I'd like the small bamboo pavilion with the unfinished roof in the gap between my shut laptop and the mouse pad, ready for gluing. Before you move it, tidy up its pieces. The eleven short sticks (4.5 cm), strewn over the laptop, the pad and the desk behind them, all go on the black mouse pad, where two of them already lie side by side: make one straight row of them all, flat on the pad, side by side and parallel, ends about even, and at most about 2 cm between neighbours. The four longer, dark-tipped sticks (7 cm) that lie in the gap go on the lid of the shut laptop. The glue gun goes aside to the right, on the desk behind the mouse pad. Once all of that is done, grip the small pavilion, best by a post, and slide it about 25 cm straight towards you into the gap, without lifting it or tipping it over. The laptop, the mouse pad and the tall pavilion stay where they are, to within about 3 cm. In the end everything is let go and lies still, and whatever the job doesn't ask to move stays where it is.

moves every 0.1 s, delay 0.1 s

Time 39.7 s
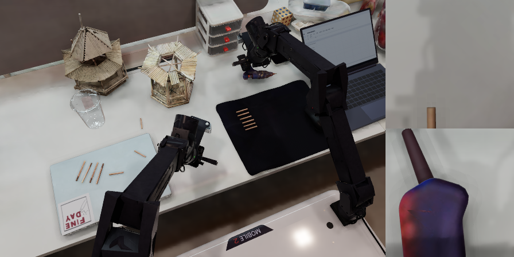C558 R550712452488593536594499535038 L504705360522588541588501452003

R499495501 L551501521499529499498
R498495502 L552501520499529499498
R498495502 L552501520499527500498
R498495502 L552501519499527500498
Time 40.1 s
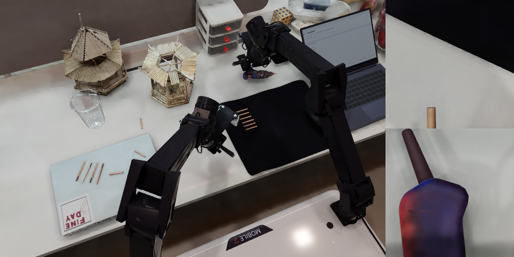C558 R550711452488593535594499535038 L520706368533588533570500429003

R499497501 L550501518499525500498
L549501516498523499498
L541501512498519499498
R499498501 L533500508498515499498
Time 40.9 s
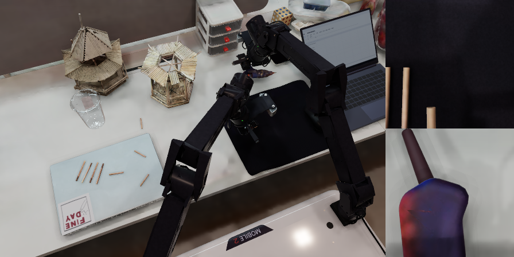C558 R550711452488593536594499535038 L545708381543589517537500407003

L504497495
L503497496
L503498496
L503498496
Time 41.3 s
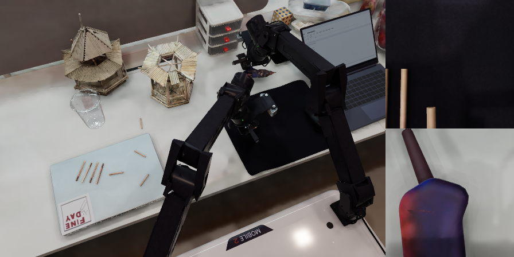C558 R549711453488592536594499535038 L546708380543589516536499407003

L503498497
L502498498
hold
hold
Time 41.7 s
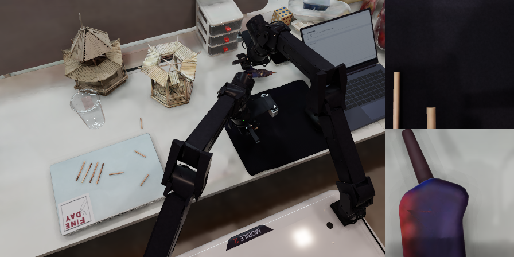C558 R549711453488592536594499535038 L547707379544589515535498406003

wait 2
R501506499 L502507506
R501512498 L504516511
R501516498 L506524512
R500513500 L507526511
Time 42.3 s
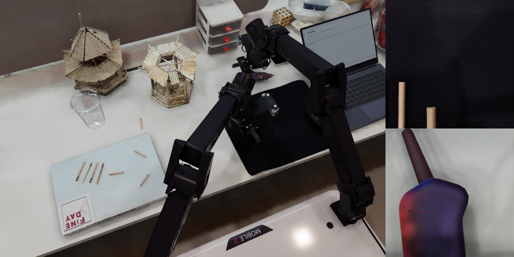C558 R550715452488593535594499535038 L548711382544588515535498406003

R499507503 L507518509
R499504503 L506512506
R500504501500501500521 L504506504501500500514
R500504500500501500521 L502503503501500500508
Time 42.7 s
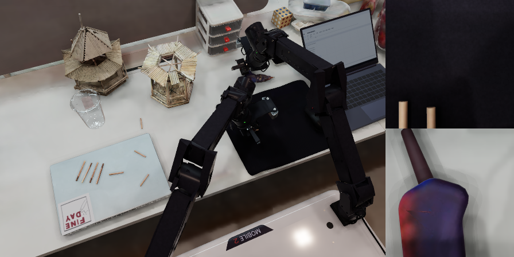C558 R549717452487592537594499535039 L550717384544589514535498406005

R501504500500501500519 L501502502501500500505
R501504499 L500502501
R502501497 L500497502502500500500
R503498496 L500491502502500499500
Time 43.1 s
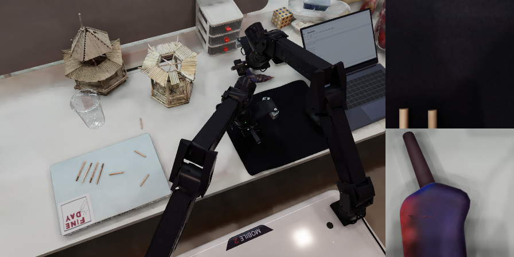C558 R549717453487592537594499535058 L550718384545588514534498406011

R504490493 L501482504504500499500
R505482491 L501472505506500498500
R510476485502500501500 L486467498505500499500
R515475479503500501500 L471467491503501500500
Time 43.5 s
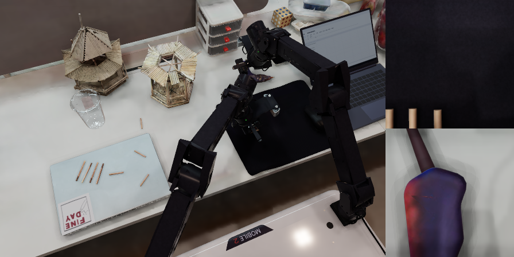C558 R550713450487592537594499535058 L550712385546587517534500406011

R520474475508500503500 L448477484502501501500
R524474474512500505500 L433487479502502501500
R527476474515500506500 L427492477503503502506
R528478475516501506500 L429493477504505502506
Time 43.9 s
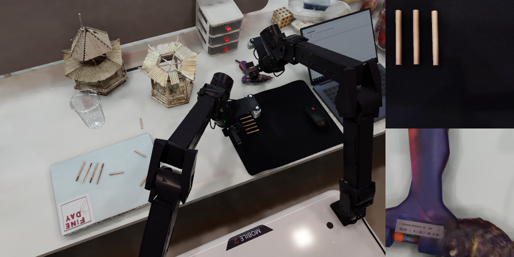C558 R559703437483587547594499535058 L526705376544588517533502406013

R528482474517500506500 L431494475504506502507
R529483474518500506500 L430496474503506502500
R529485474518499507500 L429496473502506502505
R529484474519499507500 L429497471502506503500
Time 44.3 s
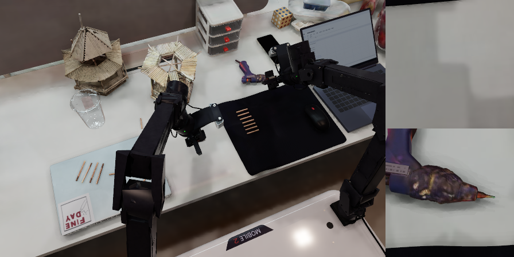C558 R570698426479576562594499534058 L502703368543588518529505404020

R529485473518499507500 L430498470501506503500
R529485472518499506500 L430498470501506502500
R529486472517499506500 L430498469501506502500
R529486472517499506500 L431498468500507502500
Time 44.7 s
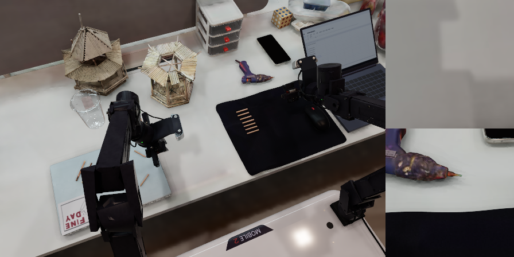C558 R581693414473559576594499534058 L474701359541589518524508403022

R526487474515499505500 L432498468500507502500
R524489475513499504500 L432498468500506502500
R519492480509499503500 L438500470500506501500
R515494483507499503500 L444501472499505501500
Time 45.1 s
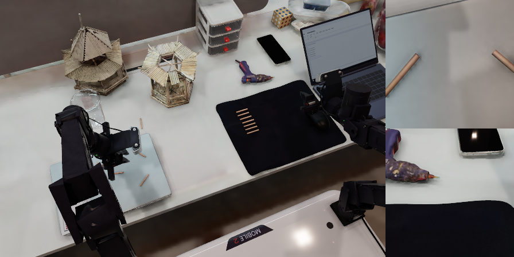C558 R593688403471541586595499532058 L443700348540590519519512403022

R509497488504498502500 L462501479499504500500
R506499492503499501500 L476501484498503500500
R502501496 L492501491498503499500
R500502498 L498502494
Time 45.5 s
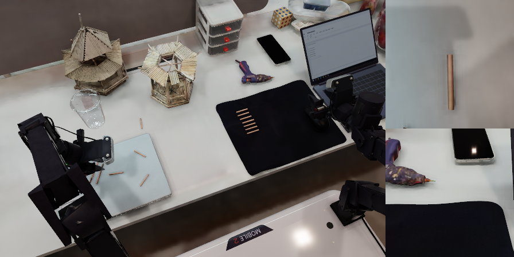C558 R596686400469536588594499533058 L432699344540590518516513402022

R500502500 L501502495
R500502500 L501502496
R500503500 L501502496
R500503500 L501502496
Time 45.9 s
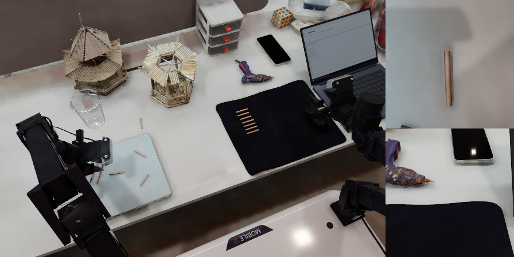C558 R596686400469536588594499533058 L432700343540590517515512402022

R500502500 L501501497
L500501498
hold
hold
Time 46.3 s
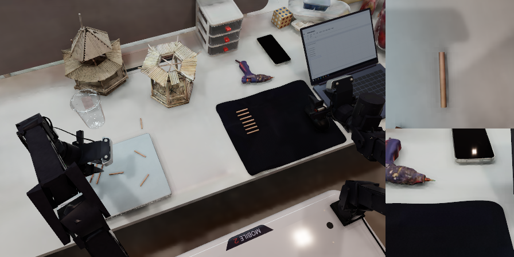C558 R596686400469536588594499533058 L432700343541590516515511402022

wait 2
L507510501
L514519501500499501500
L518526504
L517526507502498502500
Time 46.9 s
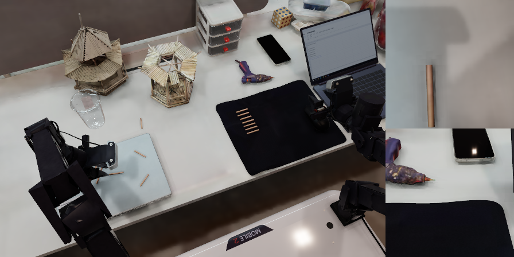C558 R596686400469536588594499533058 L436705342541590514515509401022

L511521508502498501500
L507514507
L502507506502499501478
L502503503501499500478
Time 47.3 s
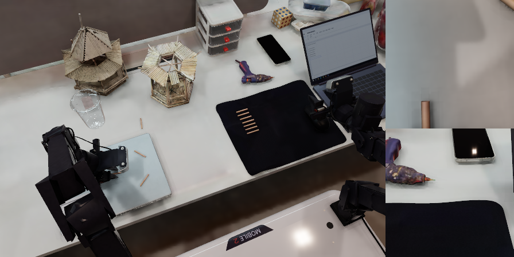C558 R596686400469536588594499533058 L440713343540590516516510402011

L501501502501499500490
hold
L500495501
L499488500
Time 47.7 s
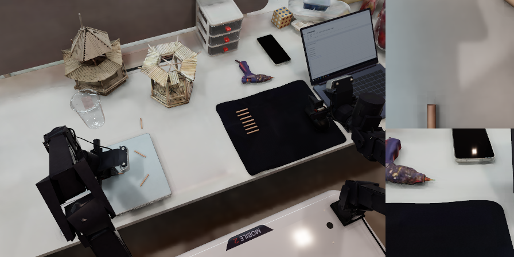C558 R596686400469536588594499533058 L440713343539590516516510402003

L513479504
L528472509501499500498
L550477516501498500498
L562486520500496499498
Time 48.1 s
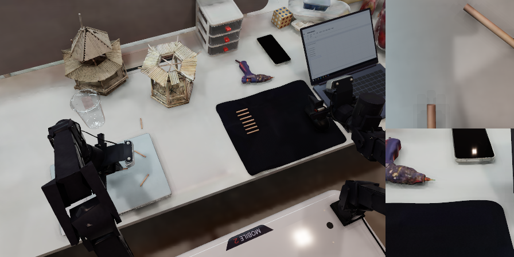C558 R596686400469536588594499533058 L447706345539591516516511402003

L567495523500495499498
L566498525501494500498
L565499526501493500498
L565499526501493500498
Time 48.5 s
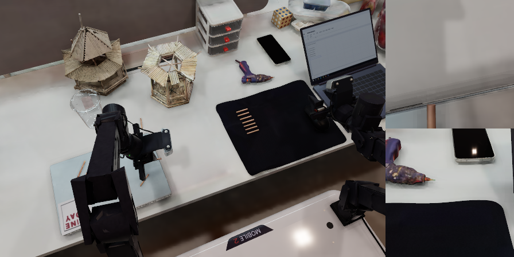C558 R596686400469536588594499533058 L476704353539591516519509402003

L565500526501493500498
L565501527501493500498
L566501528502493500498
L566500528502493500498
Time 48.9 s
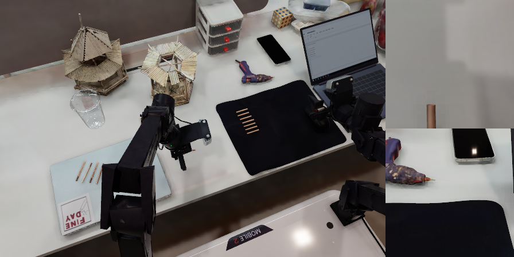C558 R596686400469536588594499533058 L498705360537591517523509403003

L566500528502493500498
L566500527501493500498
L566500527501493500498
L566500525501494500498
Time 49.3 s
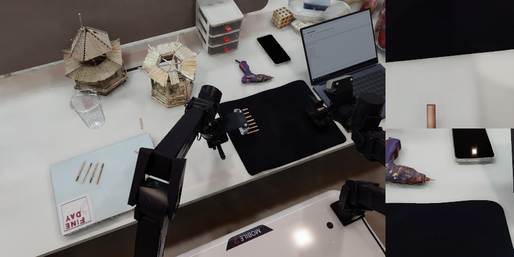C558 R596686400469536588594499533058 L524707369535592520528510405003

L558500521501495500498
L551500518500496500498
L534499513500496500498
L520500509500497500498
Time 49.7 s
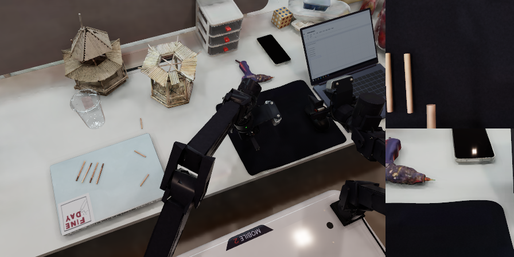C558 R596686400469536588594499533058 L546708376534592521531510406003

L508498505
L503497504
L501497503
L501497504
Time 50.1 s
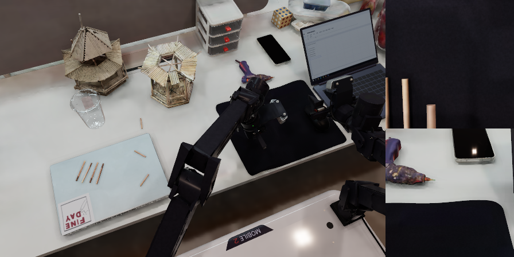C558 R596686400469536588594499533058 L549708377533592521533509406003

L501497503
L502497503
L502497503
L501498503
L501499502
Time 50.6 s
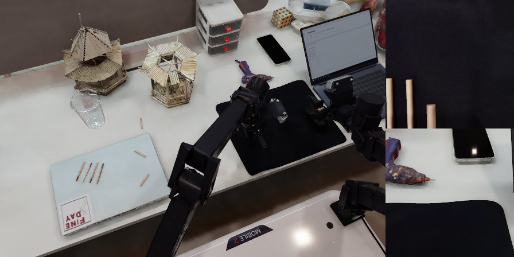C558 R596686400469536588594499533058 L549708378533592522534510406003

hold
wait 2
L500508503
L501516505
L503523506
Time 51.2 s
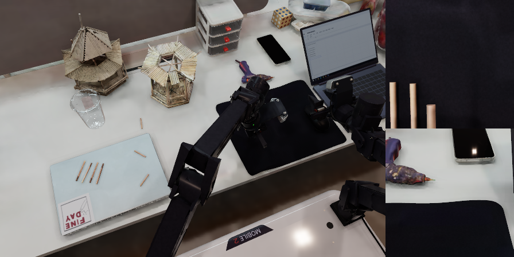C558 R596686400469536588594499533058 L550710379533592523534511407003

L503526506500499500498
L503520505
L503513504
L502506502500500500514
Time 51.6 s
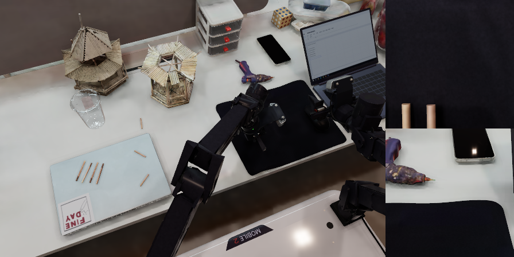C558 R596686400469536588594499533058 L551718381533592523535511407003

L501502501500500500508
L500502500500500500505
hold
L500496501501500500500
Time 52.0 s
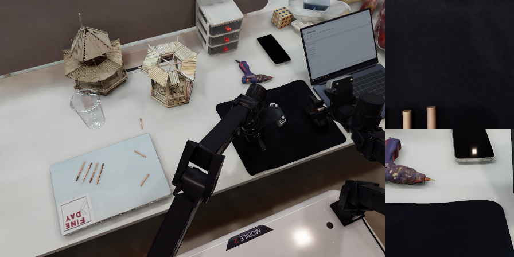C558 R596686400469536588594499533058 L551718381533591523535511407011

L500491501502500499500
L500481502503500498500
L501472503505500498500
L489466496503498498500
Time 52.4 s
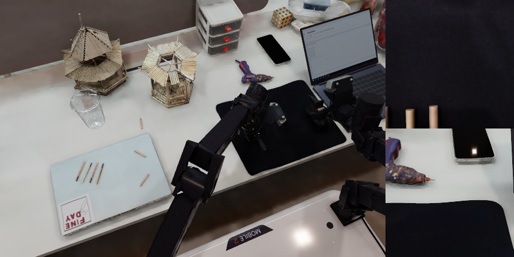C558 R596686400469536588594499533058 L551714382534591525535513407011

L475466488501495498500
L454475477499492498500
L441484471499489498500
L436490468499487497507
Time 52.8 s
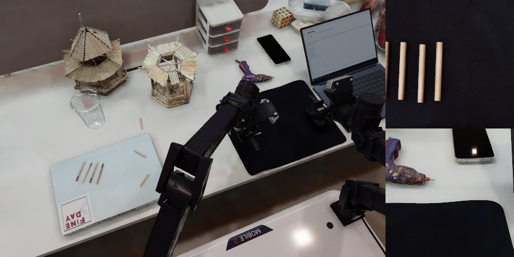C558 R596686400469536588594499533058 L539706375532591527542512410011

L437491469499487497507
L438492468498487496508
L437493467498486497505
L438494466498486497500
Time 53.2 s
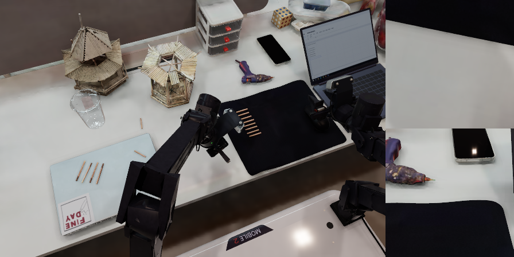C558 R596686400469536588594499533058 L510703361528591530560508420021

L438495466498486497500
L437496465497487497500
L437497464497487497500
L437498463497488497500
